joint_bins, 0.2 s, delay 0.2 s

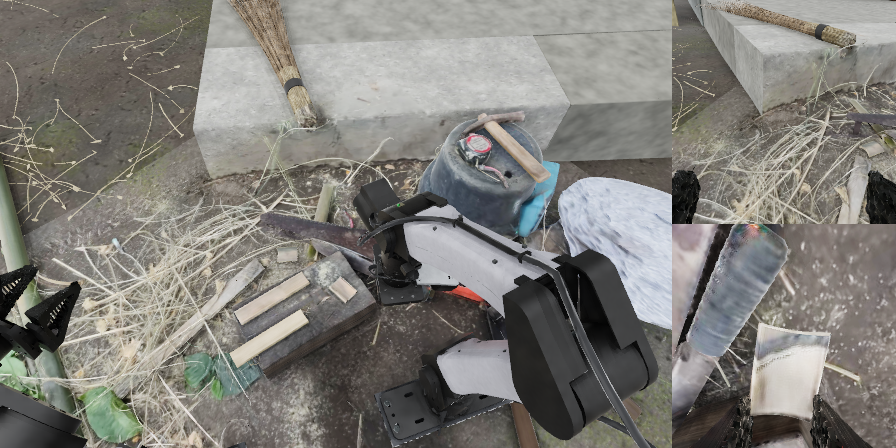R joints 9 70 37 -52 4 111, 185 -196 95, 9 -7 -99, -97 22 -10, 30. L joints 50 89 55 -57 80 87, 287 294 247, 75 -65 -17, -65 -76 6, 81. Camera -100 7 795, 53 -18 -83, -32 -95 0

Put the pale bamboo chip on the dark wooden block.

132 126 135 120 128 103 71 128 128 128 128 128 128 221
